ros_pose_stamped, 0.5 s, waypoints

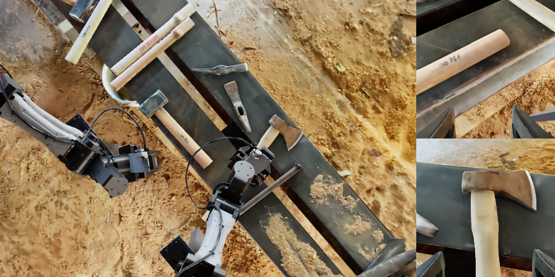R 384 -109 79, 77 15 -62, 18 -98 -1, 67. L 135 75 117, 66 -37 -65, -49 -87 0, 45. Camera 234 -55 1362, 5 6 -100, 77 -64 0
right_pose: {position: {x: 0.3835, y: -0.1091, z: 0.0787}, orientation: {x: -0.897, y: -0.080, z: -0.433, w: 0.044}}
right_gripper: {position: 0.0670}
left_pose: {position: {x: 0.1345, y: 0.0753, z: 0.1171}, orientation: {x: 0.879, y: -0.231, z: 0.404, w: 0.106}}
left_gripper: {position: 0.0452}

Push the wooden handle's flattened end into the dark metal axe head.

right_pose: {position: {x: 0.3584, y: -0.1122, z: 0.1416}, orientation: {x: -0.902, y: -0.077, z: -0.424, w: 0.029}}
right_gripper: {position: 0.0679}
left_pose: {position: {x: 0.1343, y: 0.0751, z: 0.1169}, orientation: {x: 0.879, y: -0.232, z: 0.404, w: 0.106}}
left_gripper: {position: 0.0458}
